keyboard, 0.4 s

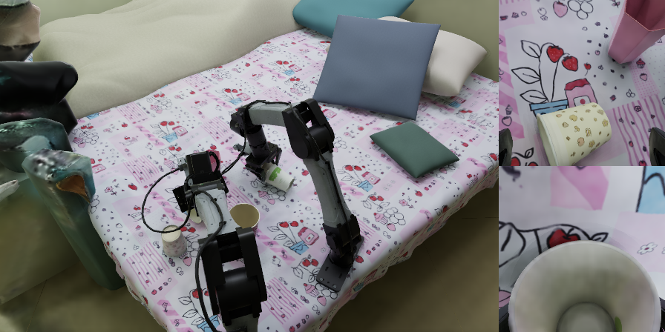R 64 881 849, 28 96 -3, 62 -16 77, 72. L -144 782 679, -22 71 67, 90 -13 43, 91. Camera 901, 0 71 70, 100 0 0

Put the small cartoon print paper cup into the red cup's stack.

R> x1 L> a9 r3 s47 k4 q6 l2
